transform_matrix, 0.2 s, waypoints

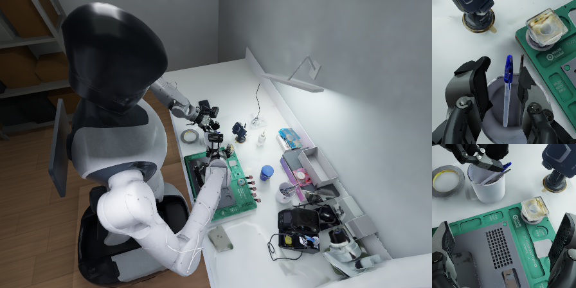R 365 81 183, 27 86 -42, 95 -30 0, 105. L 403 243 109, 70 -40 -59, -50 -87 0, 27. Camera 173 -505 1085, 17 55 -82, 96 -28 1
right matrix: 0.132 0.953 0.273 0.365 0.404 -0.304 0.863 0.081 0.905 -0.004 -0.425 0.183; gripper: 0.105
left matrix: 0.510 -0.496 0.703 0.403 -0.289 -0.868 -0.403 0.243 0.810 0.002 -0.586 0.109; gripper: 0.027

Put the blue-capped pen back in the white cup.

right matrix: 0.132 0.953 0.273 0.365 0.403 -0.303 0.864 0.082 0.906 -0.004 -0.424 0.183
left matrix: 0.509 -0.495 0.704 0.390 -0.290 -0.869 -0.402 0.250 0.810 0.001 -0.586 0.132; gripper: 0.028
